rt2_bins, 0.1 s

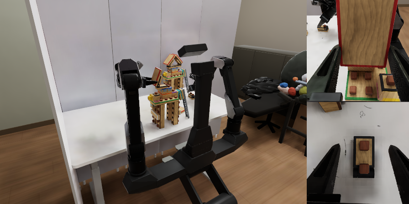R 459 -383 59, 70 -11 -70, -16 -99 0, 62. L 247 104 289, -6 -99 -10, -100 6 1, 63. Camera -638 602 613, 79 -45 -41, -49 -87 0

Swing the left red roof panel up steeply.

0 128 128 128 128 128 128 91 129 128 128 128 127 128 197
